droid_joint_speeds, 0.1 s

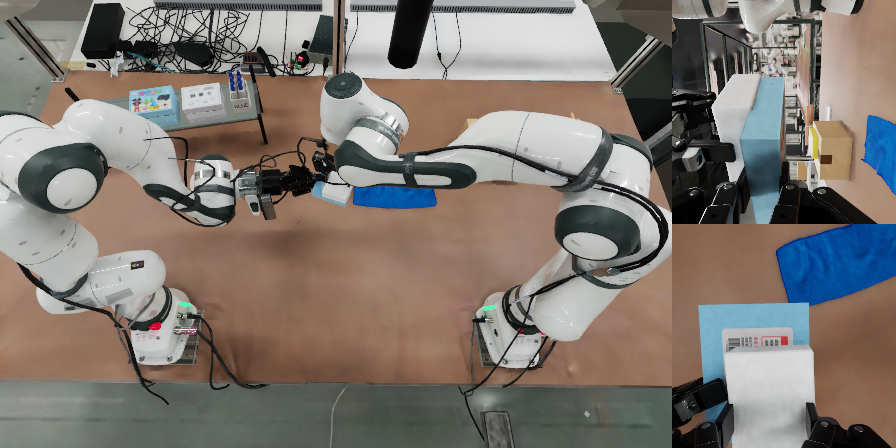R joints 56 10 5 -103 -2 114 81, 302 3 300, 1 0 -100, -33 -94 0, 59. L joints 14 9 -50 -150 -125 111 -105, 329 52 264, 9 -100 0, -1 0 -100, 27. Camera -204 25 1159, 40 -2 -91, 1 -100 2

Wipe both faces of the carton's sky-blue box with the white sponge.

[0.03, -0.02, 0.03, -0.03, 0.00, 0.00, 0.06, 0.78, 0.00, 0.00, 0.00, 0.00, 0.00, 0.00, 0.00, 1.00]
